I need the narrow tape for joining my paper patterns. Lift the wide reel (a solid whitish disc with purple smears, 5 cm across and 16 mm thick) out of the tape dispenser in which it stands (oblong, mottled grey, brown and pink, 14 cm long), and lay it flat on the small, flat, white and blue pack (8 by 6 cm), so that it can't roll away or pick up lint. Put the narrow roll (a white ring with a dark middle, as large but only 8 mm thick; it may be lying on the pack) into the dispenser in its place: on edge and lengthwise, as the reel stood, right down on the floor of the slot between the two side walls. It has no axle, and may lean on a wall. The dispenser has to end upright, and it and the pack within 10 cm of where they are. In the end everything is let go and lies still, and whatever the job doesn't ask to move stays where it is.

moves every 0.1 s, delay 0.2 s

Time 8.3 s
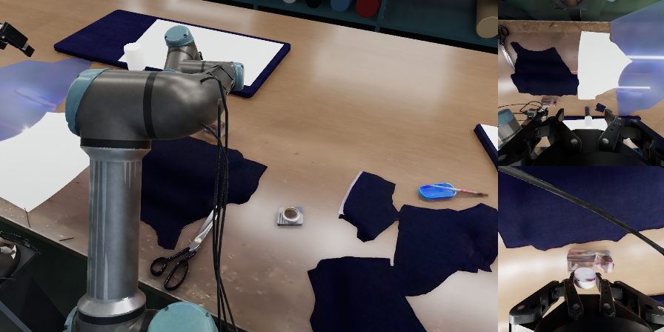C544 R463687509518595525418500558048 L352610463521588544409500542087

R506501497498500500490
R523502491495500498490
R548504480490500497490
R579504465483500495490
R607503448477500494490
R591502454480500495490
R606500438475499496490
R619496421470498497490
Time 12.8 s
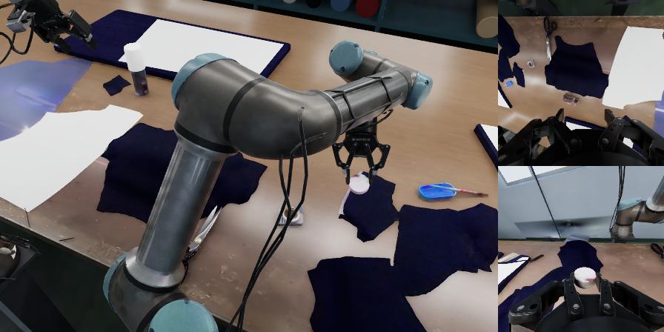C544 R564665398494566425404515521048 L401616470540590518410534527087

L600525498478494491500
L622536492472493490500
L642550483466492491500
L618543484471493493500
L635557474465492494500
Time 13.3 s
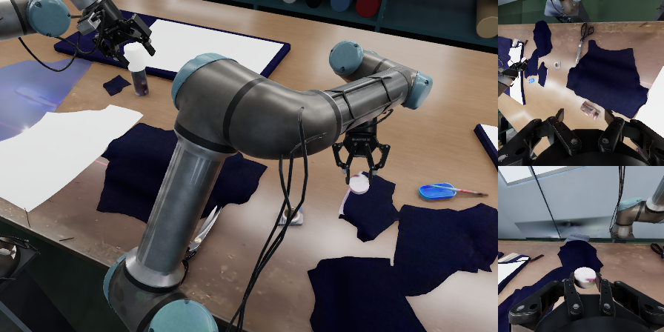C544 R564665398494566425404515521048 L438626468549587496413549509087

L599544479474494496500
L615558468468493498500
L586546474476495499500
L603562462469494500500
L613578449463494503500
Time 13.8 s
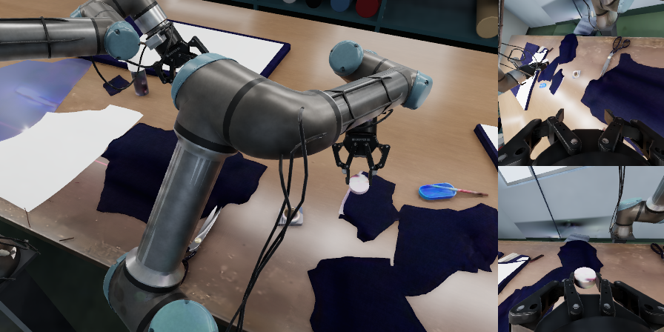C544 R564665398494566425404515521048 L469639462553581476415552488087

L592566456469495503500
L597579445465495505500
L594588437463496508500
L573571448471497507500
L571580440468497509500
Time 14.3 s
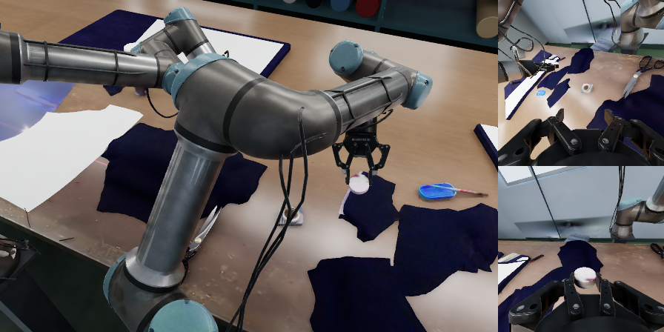C544 R564665398494566425404515521048 L498660448553571453415542467087

L563584436468498511500
L559589431467498512500
L551589431468499513500
L540581436472499513500
L529568446477500511500
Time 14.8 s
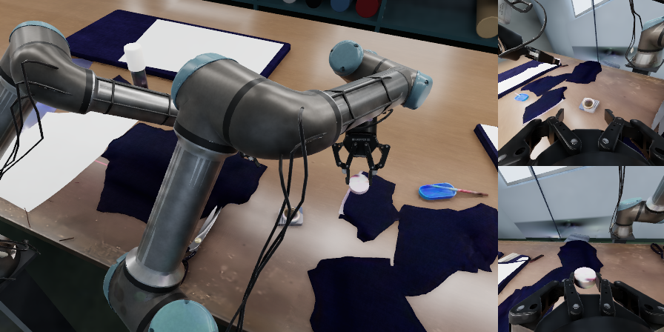C544 R564665398494566425404515521048 L519685429547556432413519455087

L519550460483500508500
L512533474489500505500
L506519485494500503500
L503510492497500502500
L502505496
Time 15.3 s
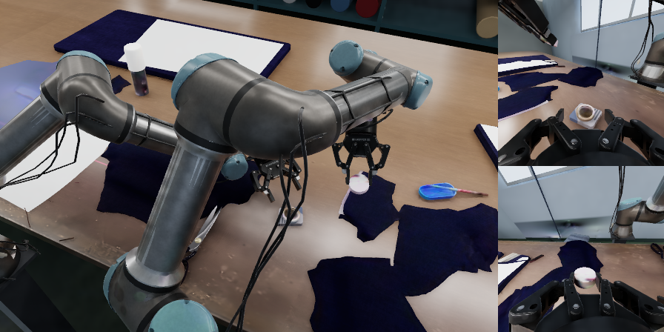C544 R564665398494566425404515521048 L526702416543546422412501452087

L501502498
L501501499
hold
hold
hold
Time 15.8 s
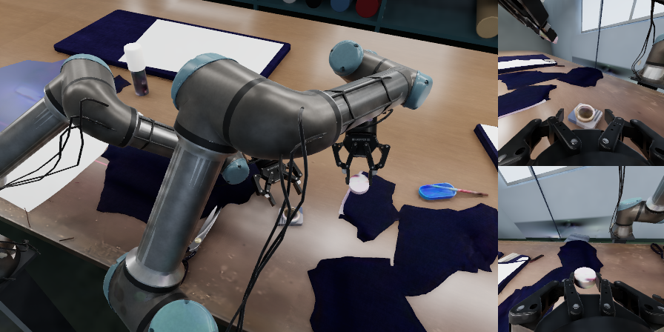C544 R564665398494566425404515521048 L526703415542546422412500452087

hold
L502502495500500500478
L504503490500500500478
L505505485500500500478
L506506482
L505506485500500500494
L504509487
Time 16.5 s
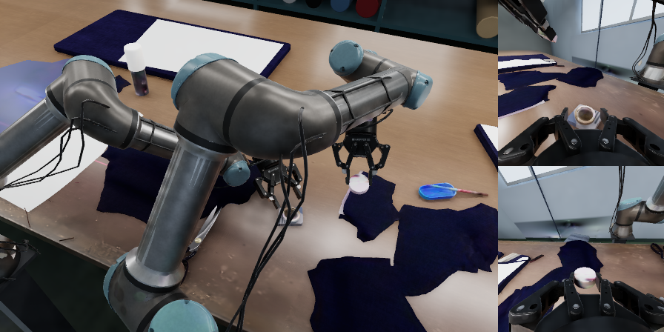C544 R564665398494566425404515521048 L527703412542546422412500452066

L504510489
L503510491
L502511493
L501511496
L501509498
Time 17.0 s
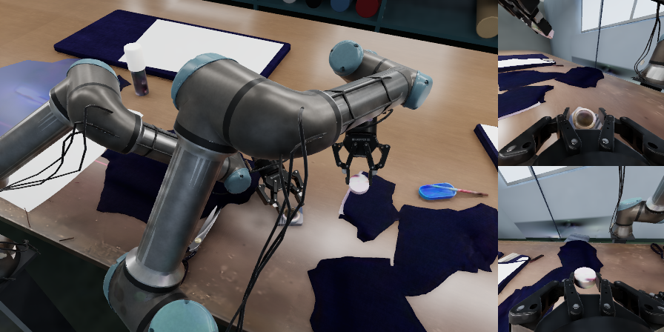C544 R564665398494566425404515521048 L528706408542546422412499452066

L500507499
L500504500
hold
hold
hold
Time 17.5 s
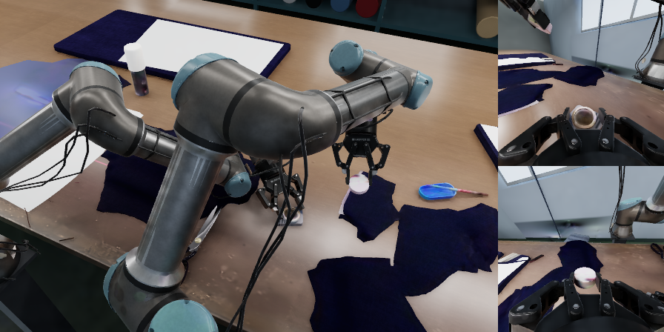C544 R564665398494566425404515521048 L528708408542546422412499452066

L500500500500500499460
L500500500500500499460
L500500500500500500460
hold
L500500500500500500460
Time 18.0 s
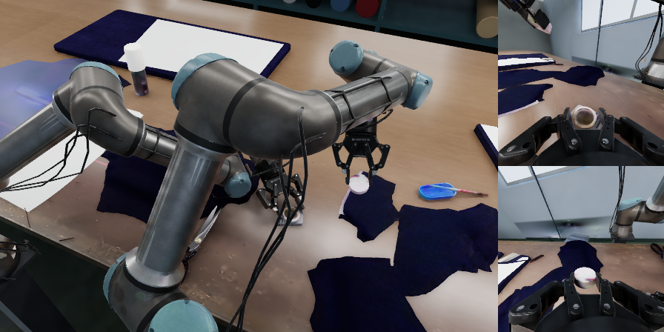C544 R564665398494566425404515521048 L528708408542545422412500452053

L500500500500500500460
L500497500500500500460
L500493500
L500488500
L500482500
L500477500
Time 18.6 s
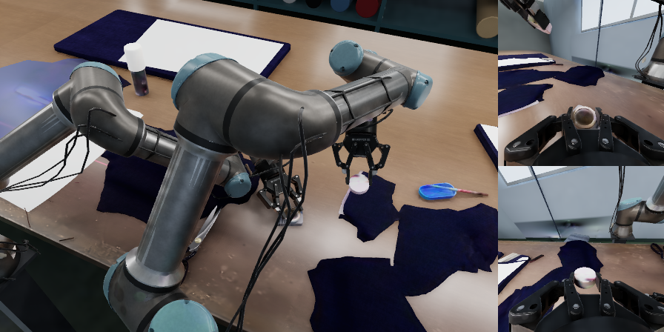C544 R564665398494566425404515521048 L528708408542545422412500452053

L500475500
L500479500
L500485500
L500490500
L500493500
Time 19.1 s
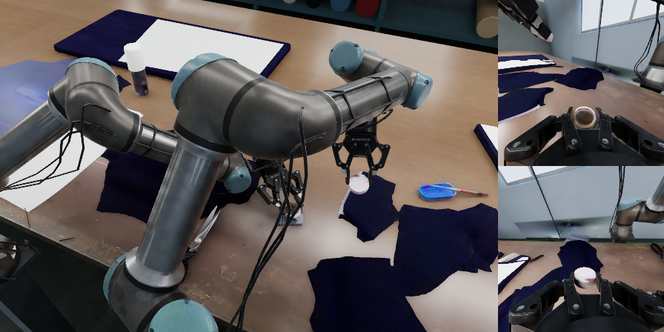C544 R564665398494566425404515521048 L528702408542545422412500452053

L500495500
L500496500
L500497500
hold
hold
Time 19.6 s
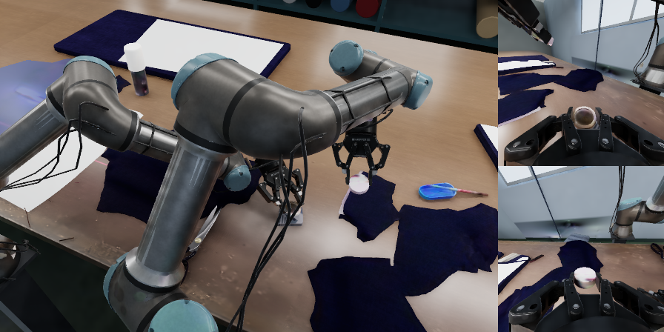C544 R564665398494566425404515521048 L528701408542545422412500452053

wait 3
L500501502
L500501507503500499490
L499502516508501497490
L497503527513501495490
L494502539519502492490
L491503551524503490490
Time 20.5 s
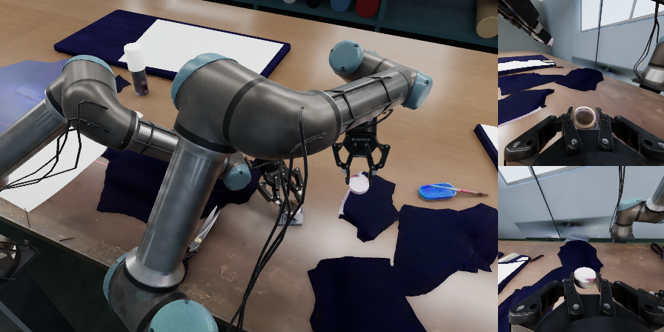C544 R564665398494566425404515521048 L528701411543549424412504453053

L486503562529504489490
L480503572533506489490
L474502581537508490490
L467500589541511491490
L459498596543514493490
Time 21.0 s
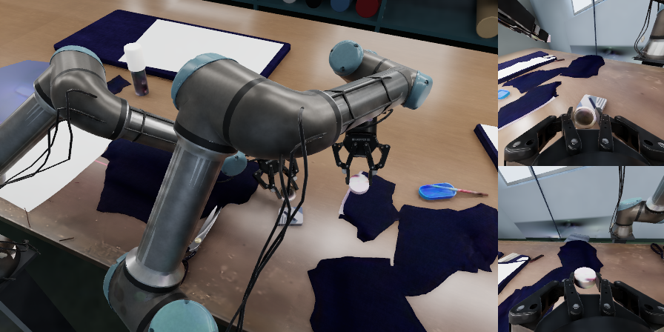C544 R564665398494566425404515521048 L525702427546563437412525460053

L451494601545516495490
L443491604546519498490
L436487606545521501490
L429484605545522504490
L424480603543524507490
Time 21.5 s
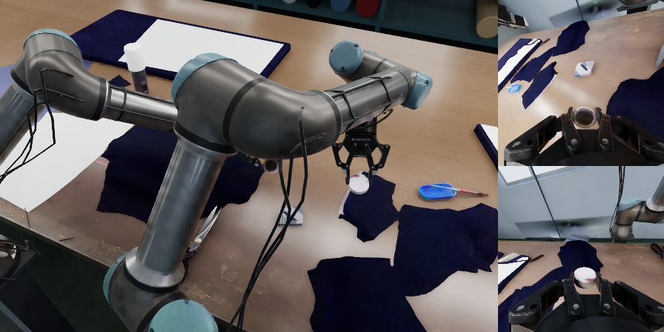C544 R564665398494566425404515521048 L512701456543583464410543491053

L420477599541524510490
L417474594538525512490
L417472587534524514490
L419471579531523515490
L424471570527521516490
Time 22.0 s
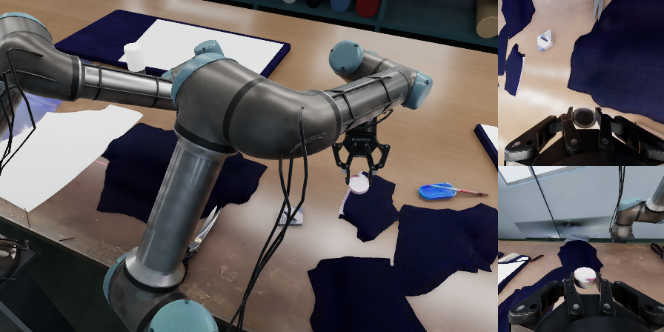C544 R564665398494566425404515521048 L487694489529596496410529533053

L430472560523519516490
L439475550519516514490
L450479539514513512490
L463485528510510509490
L476490518506506506490
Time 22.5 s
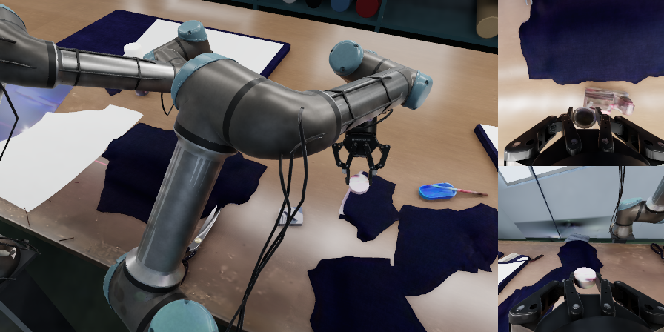C544 R564665398494566425404515521048 L469686505517598514415507553053

L486495510503504504490
L492497506502502502490
L496499503
L498499502
hold
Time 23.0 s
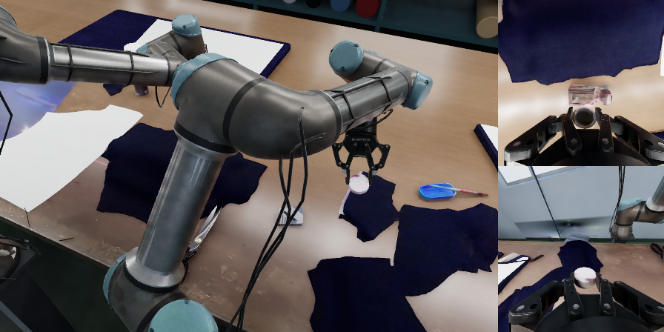C544 R564665398494566425404515521048 L463684510513597518418500558053

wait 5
L499506500
L498512499
L498517499
L497522499
L498525499
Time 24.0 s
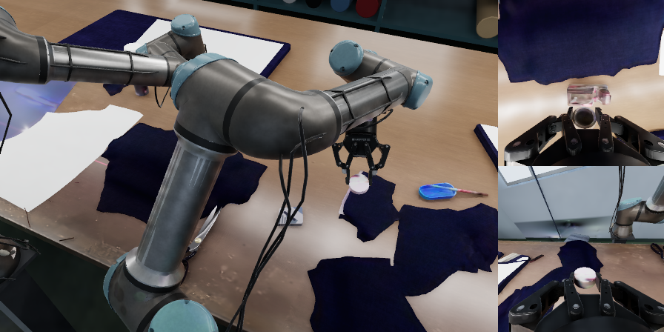C544 R564665398494566425404515521048 L462685510513597519418500558053

L498526499
L499527499
L499527500
L499527500
L499527500
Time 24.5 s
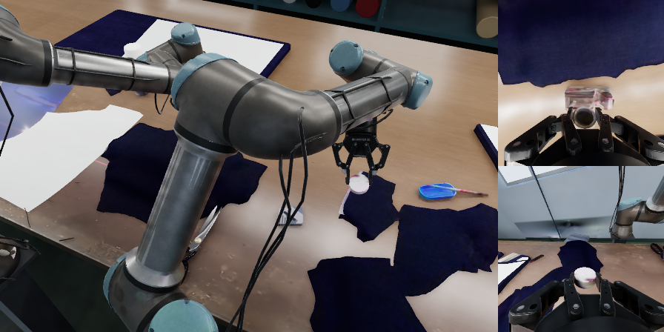C544 R564665398494566425404515521048 L462691510513597519418500558053

L500526499
L500525499
L500523499
L500520499
L500516499
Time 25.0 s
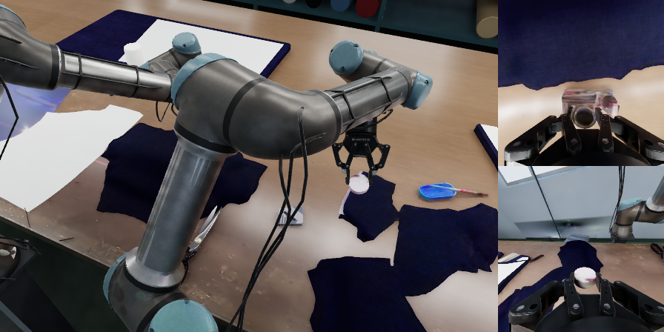C544 R564665398494566425404515521048 L462699510513597519418500558053

L500513499
L500509499
L500507499
L500505499
L500504499
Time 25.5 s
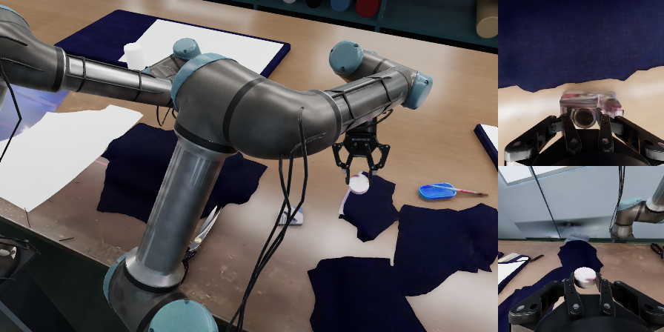C544 R564665398494566425404515521048 L462702510513597519418500558053

L500503499499501500514
L500502500499501500506
L500501500500501500506
L500500500500500500506
hold
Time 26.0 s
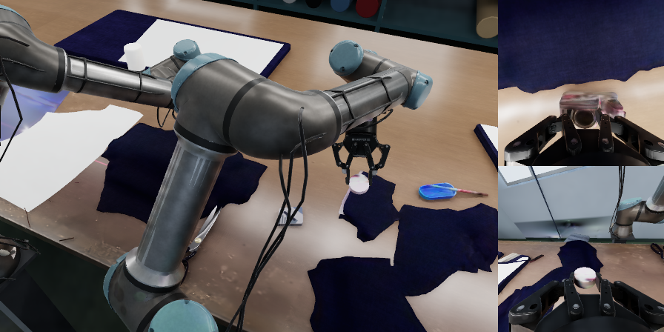C544 R564665398494566425404515521048 L462703510513597518419500558057

hold
L500495500
L500491500
L500485500
L501480500
L501475501
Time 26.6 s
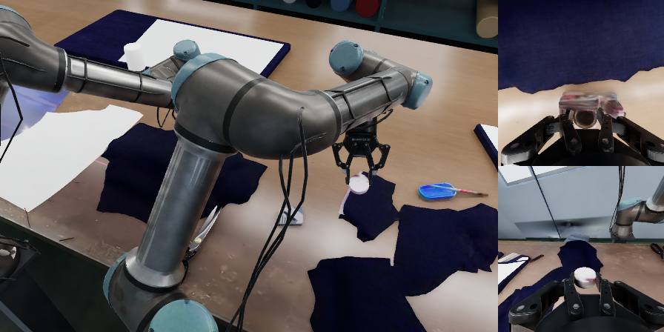C544 R564665398494566425404515521048 L461702510513598518419500558058

L501474500
L501473500
L501472500
L501474500500500500529
L501475500500500500529
